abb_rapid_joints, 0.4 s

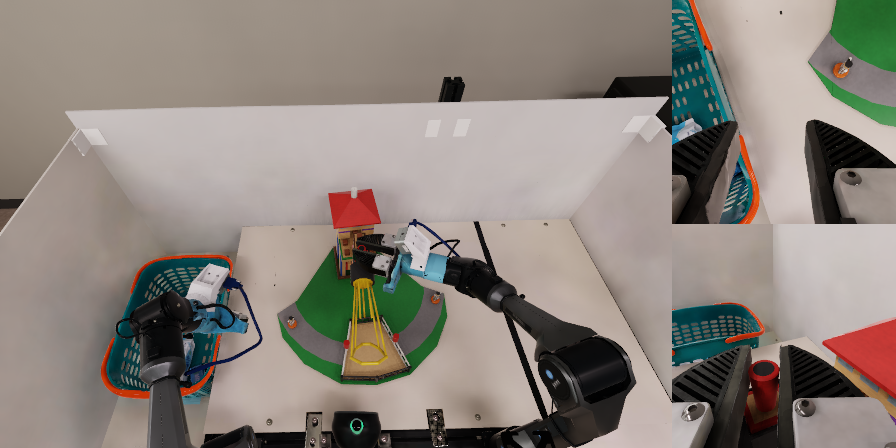R joints 15 94 -57 -73 -52 53, 370 18 254, 40 91 -14, 92 -40 3, 18. L joints 21 64 -56 -17 68 44, 246 314 182, 40 -14 -91, -32 -95 0, 43. Camera -80 70 905, 63 0 -78, -2 -100 -1
T_ROB_R: MoveAbsJ [15.2,94.2,-57.3,-73.0,-52.1,53.1], vmax, fine, tool0;
T_ROB_R: g_MoveTo 18.4;
T_ROB_L: MoveAbsJ [20.5,63.7,-55.9,-16.8,67.9,44.2], vmax, fine, tool0;
T_ROB_L: g_MoveTo 42.9;

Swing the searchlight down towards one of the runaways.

T_ROB_R: MoveAbsJ [26.4,91.1,-52.0,-51.0,-38.1,31.9], vmax, fine, tool0;
T_ROB_R: g_MoveTo 15.9;
T_ROB_L: g_MoveTo 43.6;
